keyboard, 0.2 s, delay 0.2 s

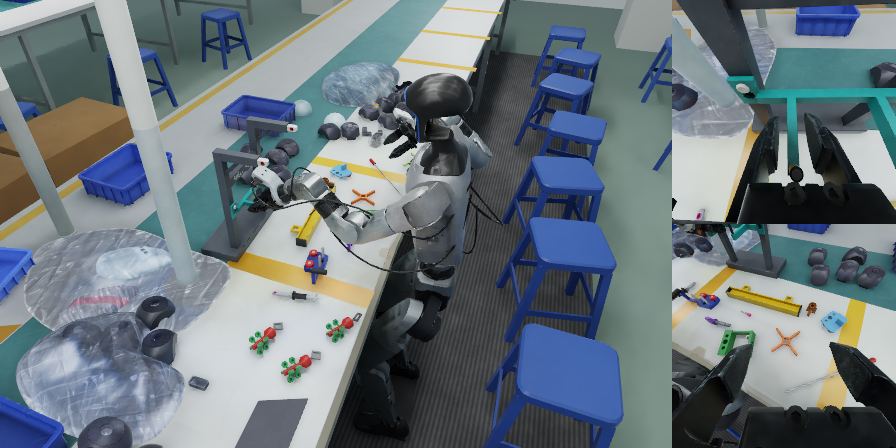R 162 717 1254, -80 60 -10, -8 6 100, 82. L -225 749 1006, -81 53 25, 31 2 95, 24. Camera 893, 0 63 78, 100 0 0

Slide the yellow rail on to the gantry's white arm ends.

L> d15 r11 s5
